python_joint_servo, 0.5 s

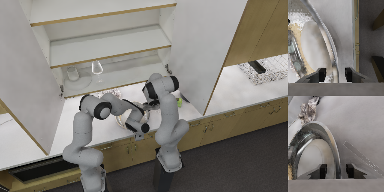R joints 14 19 -12 -145 89 147 -38, 428 -251 53, 19 50 -84, 11 -87 -49, 39. L joints -28 29 -33 -136 82 130 8, 269 -90 52, 55 19 -82, -84 12 -53, 39. Camera -616 84 1541, 62 -18 -76, -28 -96 0
right.servo_j([0.251, 0.338, -0.201, -2.524, 1.547, 2.569, -0.665])
right.gripper.move(0.039)
left.servo_j([-0.496, 0.497, -0.581, -2.366, 1.438, 2.274, 0.140])
left.gripper.move(0.039)

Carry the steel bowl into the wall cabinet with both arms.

right.servo_j([0.250, 0.330, -0.203, -2.530, 1.546, 2.568, -0.662])
right.gripper.move(0.041)
left.servo_j([-0.497, 0.488, -0.583, -2.372, 1.437, 2.271, 0.140])
left.gripper.move(0.040)
